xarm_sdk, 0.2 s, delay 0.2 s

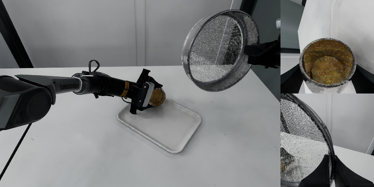R 454 -326 257, 89 37 -27, 37 -93 -3, 6. L 506 -72 49, 32 -81 -50, -48 32 -82, 74. Camera -1 -31 488, 76 2 -65, 1 -100 -2
right.set_servo_cartesian([454.3, -326.0, 257.5, -173.3, -74.4, 15.5])
right.set_gripper_position(48)
left.set_servo_cartesian([506.1, -72.3, 48.9, -121.2, -16.4, -148.6])
left.set_gripper_position(633)

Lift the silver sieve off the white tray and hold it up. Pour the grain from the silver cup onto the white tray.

right.set_servo_cartesian([456.8, -329.5, 277.5, -179.7, -77.0, 21.5])
right.set_gripper_position(0)
left.set_servo_cartesian([506.5, -73.5, 54.4, -120.4, -16.4, -149.0])
left.set_gripper_position(468)
